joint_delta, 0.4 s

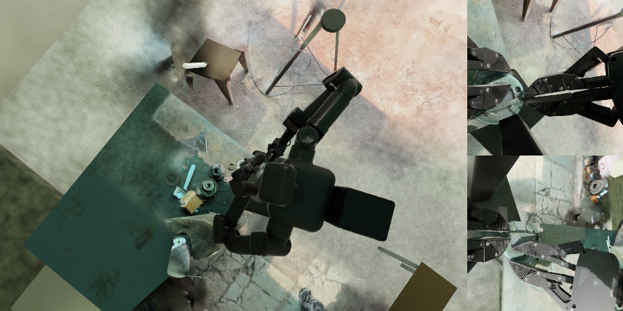R joints 98 -68 -26 -154 -7 16 10, 82 -133 38, 20 62 -76, 95 -31 0, 9. L joints -42 24 -87 -132 -15 62 -65, 137 -109 19, -29 -40 -87, -81 59 0, 19. Camera 247 9 1443, 2 -8 -100, -95 -31 0

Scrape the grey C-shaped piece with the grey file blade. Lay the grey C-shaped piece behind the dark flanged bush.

R475474524514486503482491 L500500500500500500500481
